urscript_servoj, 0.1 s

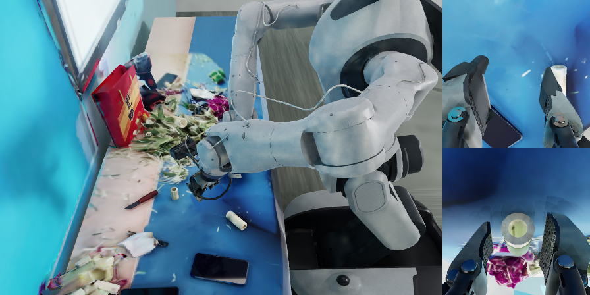R joints 7 -95 -47 -80 -6 -11 69, 347 -86 17, 8 -41 -91, 98 20 0, 41. L joints -26 -38 44 -102 -1 -7 -34, 442 220 152, 24 -30 -92, -78 -63 0, 40. Camera 388 916 942, 0 -74 -67, -100 1 -1
servoj([0.1177, -1.6568, -0.8222, -1.3967, -0.1038, -0.1977, 1.2093]) # right
rq_move(167) # right
servoj([-0.4537, -0.6548, 0.7638, -1.7764, -0.0228, -0.1247, -0.5944]) # left
rq_move(171) # left

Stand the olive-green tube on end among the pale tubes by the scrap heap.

servoj([0.1169, -1.6571, -0.8223, -1.3950, -0.1041, -0.1977, 1.2092]) # right
rq_move(184) # right
servoj([-0.4765, -0.6375, 0.7400, -1.7466, -0.0712, -0.1171, -0.7241]) # left
rq_move(168) # left
